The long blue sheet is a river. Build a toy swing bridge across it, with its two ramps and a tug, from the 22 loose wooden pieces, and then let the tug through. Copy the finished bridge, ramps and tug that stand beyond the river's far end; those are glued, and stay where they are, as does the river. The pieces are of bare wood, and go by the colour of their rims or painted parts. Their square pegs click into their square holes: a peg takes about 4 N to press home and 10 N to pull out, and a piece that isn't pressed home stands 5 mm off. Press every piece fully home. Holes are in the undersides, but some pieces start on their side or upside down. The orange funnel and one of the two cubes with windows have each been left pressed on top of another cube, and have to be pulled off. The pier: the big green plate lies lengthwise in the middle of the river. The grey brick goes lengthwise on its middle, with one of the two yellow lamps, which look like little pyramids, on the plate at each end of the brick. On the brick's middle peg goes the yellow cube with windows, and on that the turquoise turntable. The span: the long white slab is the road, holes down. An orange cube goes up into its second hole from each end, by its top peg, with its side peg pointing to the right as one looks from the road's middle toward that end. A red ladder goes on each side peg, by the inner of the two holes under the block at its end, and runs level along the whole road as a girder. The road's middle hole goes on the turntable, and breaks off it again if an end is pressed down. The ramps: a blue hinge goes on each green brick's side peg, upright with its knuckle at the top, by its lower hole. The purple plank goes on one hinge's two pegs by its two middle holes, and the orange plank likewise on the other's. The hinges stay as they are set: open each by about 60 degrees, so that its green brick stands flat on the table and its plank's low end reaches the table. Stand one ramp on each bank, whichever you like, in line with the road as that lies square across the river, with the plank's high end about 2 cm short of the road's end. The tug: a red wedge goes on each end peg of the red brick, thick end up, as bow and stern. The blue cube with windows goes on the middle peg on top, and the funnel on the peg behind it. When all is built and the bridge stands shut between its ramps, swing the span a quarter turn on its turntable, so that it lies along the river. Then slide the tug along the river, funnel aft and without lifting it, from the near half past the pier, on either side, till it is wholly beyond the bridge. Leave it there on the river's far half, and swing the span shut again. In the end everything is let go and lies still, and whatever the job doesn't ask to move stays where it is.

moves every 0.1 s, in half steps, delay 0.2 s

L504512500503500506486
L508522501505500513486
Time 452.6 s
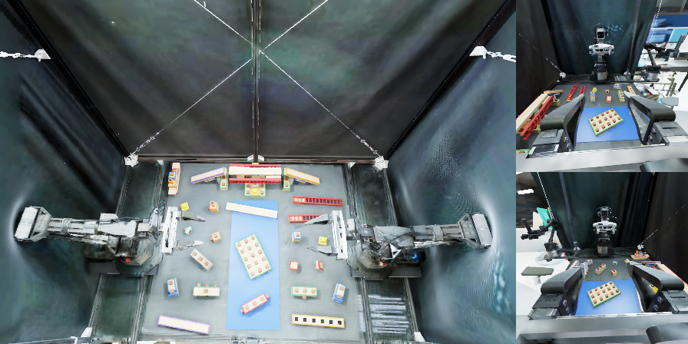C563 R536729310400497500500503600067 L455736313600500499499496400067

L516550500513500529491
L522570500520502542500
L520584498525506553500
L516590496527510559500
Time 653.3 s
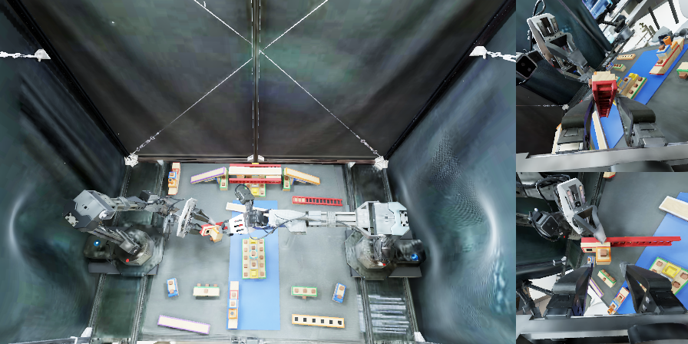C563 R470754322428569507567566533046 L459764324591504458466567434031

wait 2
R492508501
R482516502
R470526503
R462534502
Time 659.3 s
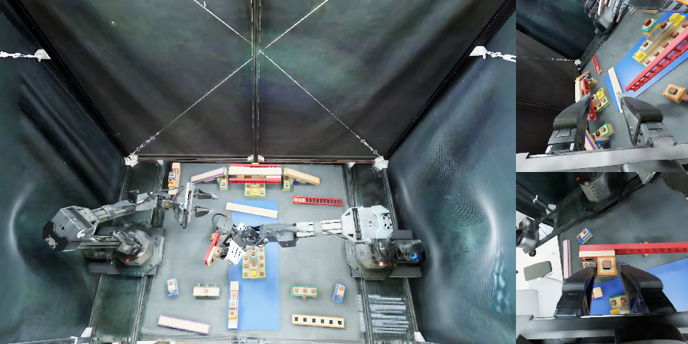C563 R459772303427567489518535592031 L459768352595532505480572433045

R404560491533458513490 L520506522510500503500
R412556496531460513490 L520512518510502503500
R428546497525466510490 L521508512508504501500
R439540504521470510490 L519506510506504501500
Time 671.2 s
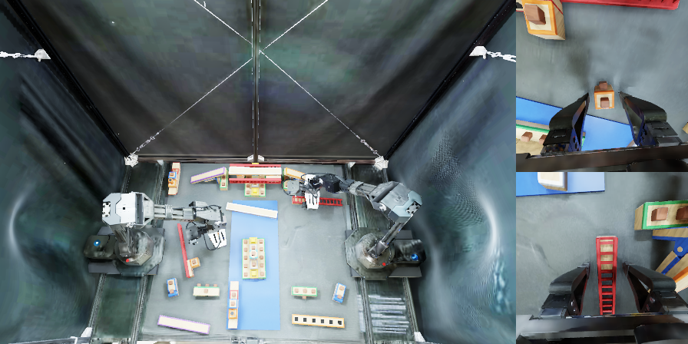C563 R549806368474597500505501600053 L457806327483598493464500593052

hold
hold
R500498502500500502460 L500500498500500500460
R500500502500498502460 L500500500500500500460
R500500502500500500461 L500500500500500500460
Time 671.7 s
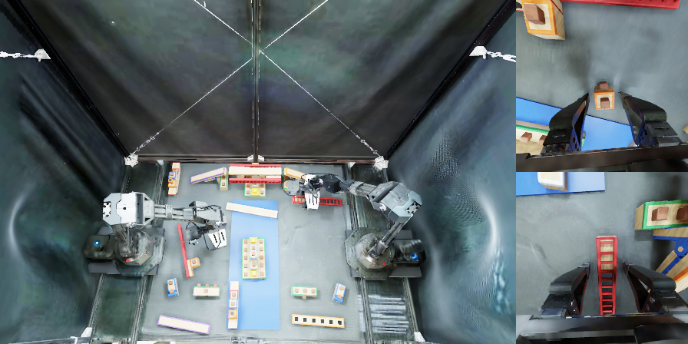C563 R548806368474597500504501600035 L457806327483598493464500593035

R500498502500502500471 L500500500500500500469
R500498502502502500471 L500500500500500500469
R500500502500500500471 L498500500500500502469
L506478501500500498490
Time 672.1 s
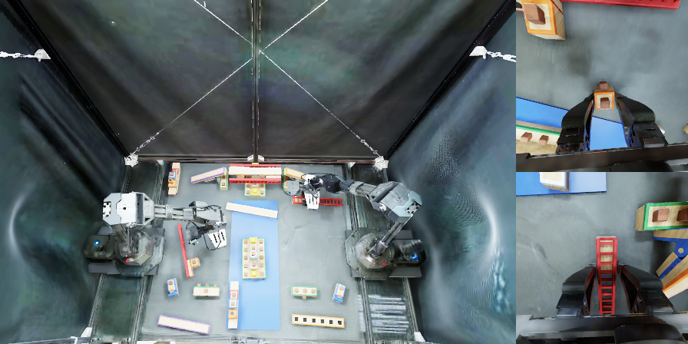C563 R548806368474597500504501600031 L457806327483598493464500593031

L514456503501500494490
L525428492497488488490
L532410481494476481490
L535422469486458477490
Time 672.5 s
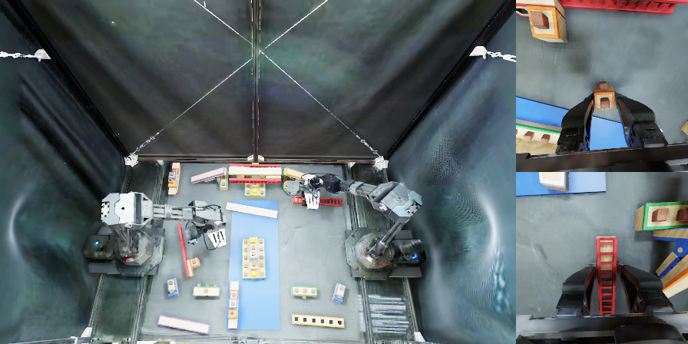C563 R548806368474597500504501600031 L457802327484598492463501593031

L542440462483446472490
L544456460479440472490
L538464461476438476490
R495478506504500502490 L535466467474438477490
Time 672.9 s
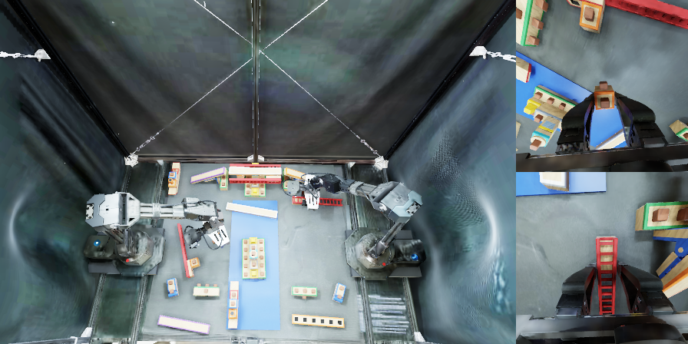C563 R548806368474597500504501600031 L463791321501598481439515578031

R491458511506500503490 L535464471472436479490
R479426510506506505490 L534462479472436481490
R469406505502514504490 L534460481469436483490
R442410493500530504490 L533458487469436483490
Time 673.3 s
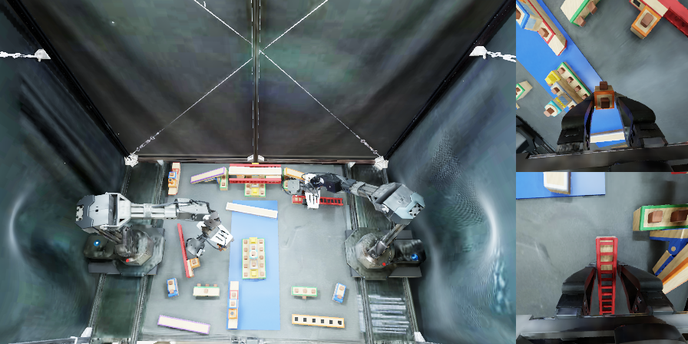C563 R548801369473596502506500600031 L468787315520593470418533548031

R419420484499542506490 L531458491467436485490
R406432473497548508490 L531454495465436485490
R403434467497550510490 L532450501465436485490
R403430463497552514490 L529448507463436486490
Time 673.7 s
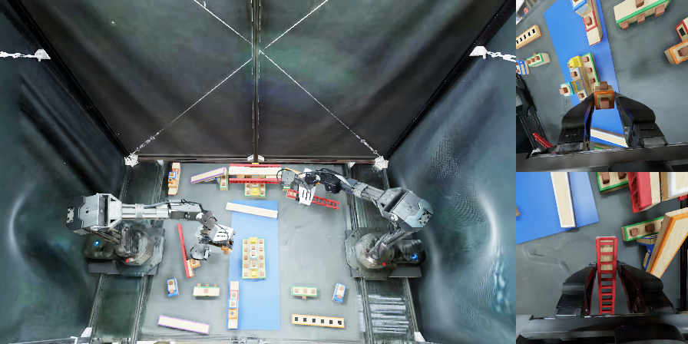C563 R537788366472596506532504595031 L472781312539585464411545509031

R404430457496552516490 L527448509463436486490
R406424453496552518490 L525448512461438488490
R406422449494554520490 L523448516459438488490
R409418441492554523490 L520450520457440488490
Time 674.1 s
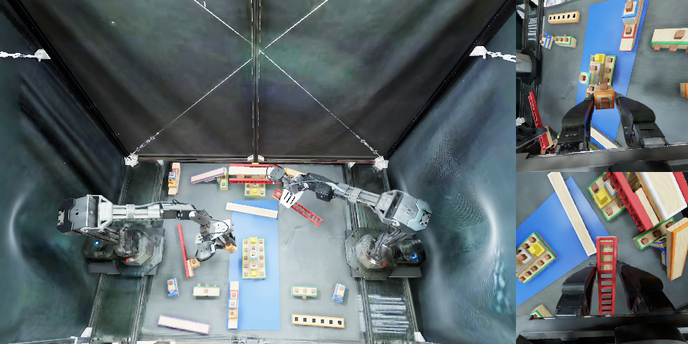C563 R522778359469594512563511577031 L476774311557574465418548467031

R412416437492552525490 L518450524457440488490
R416412432489552529490 L515452528457440490490
R416406428489550531490 L513452529457442490490
R423402424487548533490 L509456533455444490490
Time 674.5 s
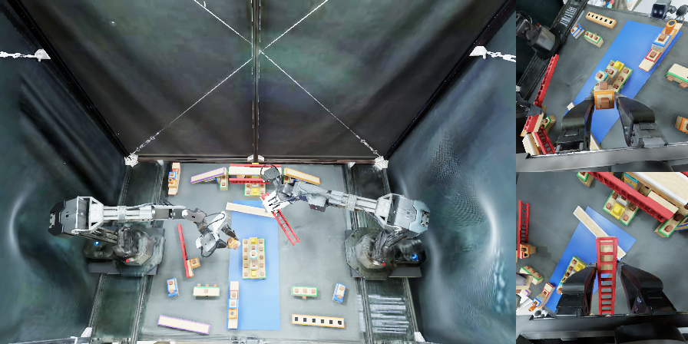C563 R507767347462591516584526547031 L478767313572562470439538431031

R429398423485548535490 L505458535453444489490
R439398422482546537490 L501462536455446492490
R445400422480544536490 L499466536459452492490
R448418433483534533490 L499474532467460493490
